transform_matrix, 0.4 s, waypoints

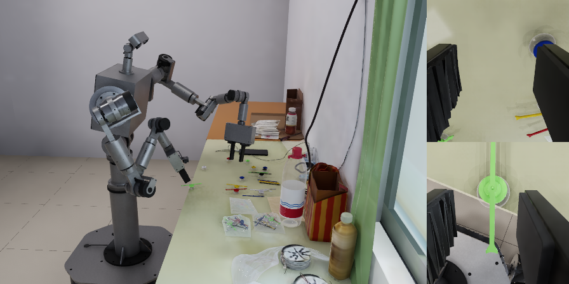R 226 -108 56, 41 17 -90, 37 -93 -1, 35. L 447 62 91, -11 -24 -97, 90 -43 0, 42. Camera 525 -1777 843, -10 93 -34, 99 10 0
right matrix: 0.834 0.371 0.409 0.226 0.330 -0.929 0.169 -0.108 0.443 -0.006 -0.897 0.056; gripper: 0.035
left matrix: 0.413 0.905 -0.108 0.447 0.873 -0.426 -0.237 0.062 -0.260 0.004 -0.966 0.091; gripper: 0.042

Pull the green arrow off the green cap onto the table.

right matrix: 0.835 0.367 0.409 0.225 0.329 -0.930 0.164 -0.108 0.441 -0.003 -0.898 0.051; gripper: 0.034
left matrix: 0.412 0.905 -0.108 0.446 0.873 -0.426 -0.237 0.063 -0.260 0.004 -0.966 0.091
